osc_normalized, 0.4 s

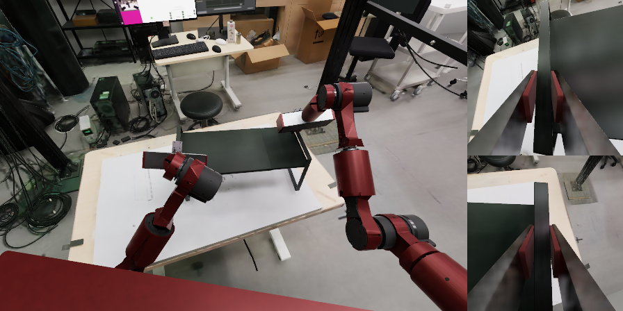R 735 -125 200, 55 6 -83, 26 -96 10, 15. L 532 257 202, 64 33 -70, 25 -94 -21, 15. Base. Head 8 48. Camera 95 11 737, 66 9 -74, 14 -99 0

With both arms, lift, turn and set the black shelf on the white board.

[-0.192, -0.130, 0.097, -0.004, -0.006, -0.311, 1.00, 0.291, 0.069, 0.088, -0.011, -0.001, -0.311, 1.00, 0.000, 0.000, 0.000, 0.000, 0.000]
